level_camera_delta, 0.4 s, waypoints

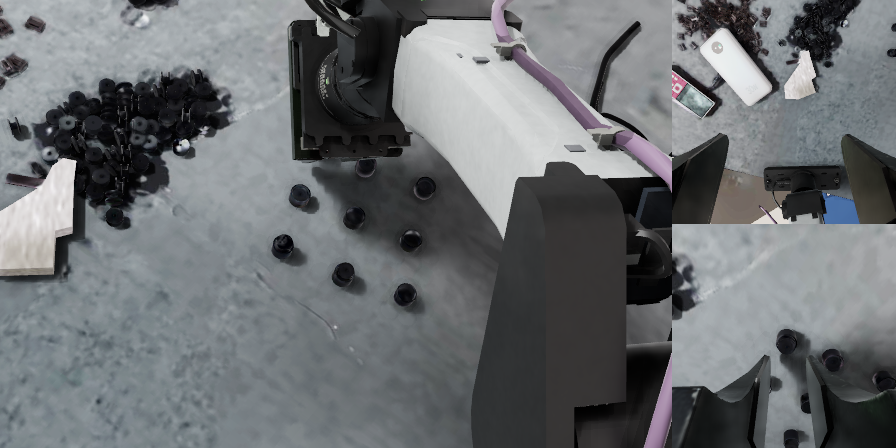R 130 647 380, -6 91 42, 99 0 14, 28. L -122 373 325, 13 88 45, 96 0 -28, 87. Camera 677, 19 89 43, 98 -21 0

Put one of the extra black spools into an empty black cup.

R499499512505500500500
